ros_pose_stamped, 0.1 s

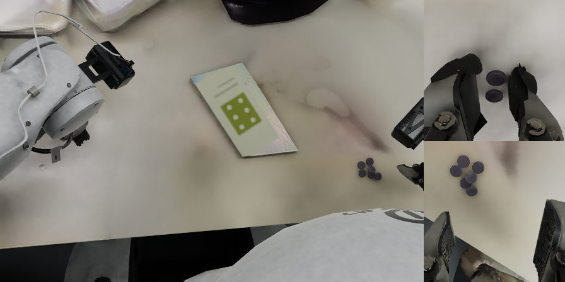R 218 -294 114, 27 13 -96, 70 -70 10, 61. L 283 260 12, 0 0 -100, -77 -64 0, 18. Camera 139 196 842, 14 -20 -97, -3 -98 20
right_pose: {position: {x: 0.2184, y: -0.2936, z: 0.1143}, orientation: {x: -0.911, y: -0.384, z: -0.148, w: 0.006}}
right_gripper: {position: 0.0609}
left_pose: {position: {x: 0.2831, y: 0.2603, z: 0.0120}, orientation: {x: -0.906, y: 0.422, z: -0.002, w: 0.002}}
left_gripper: {position: 0.0180}

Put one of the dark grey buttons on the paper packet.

right_pose: {position: {x: 0.2184, y: -0.2938, z: 0.1142}, orientation: {x: -0.911, y: -0.385, z: -0.148, w: 0.006}}
right_gripper: {position: 0.0599}
left_pose: {position: {x: 0.2816, y: 0.2593, z: 0.0108}, orientation: {x: -0.906, y: 0.423, z: -0.001, w: 0.001}}
left_gripper: {position: 0.0171}
